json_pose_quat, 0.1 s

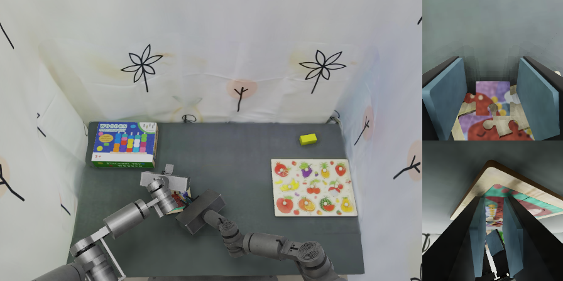R 448 86 24, 52 49 -70, -67 74 1, 13. L 534 145 28, 43 -4 -90, -14 -99 -2, 40. Camera 19 -17 1295, 47 1 -88, -1 -100 -2
{"right": {"position": [0.448, 0.086, 0.024], "rotation": [0.361, -0.330, 0.860, 0.147], "gripper": 0.013}, "left": {"position": [0.534, 0.145, 0.028], "rotation": [0.006, 0.973, -0.072, 0.221], "gripper": 0.040}}

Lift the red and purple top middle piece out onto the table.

{"right": {"gripper": 0.014}, "left": {"position": [0.534, 0.145, 0.025], "rotation": [0.006, 0.973, -0.072, 0.219]}}
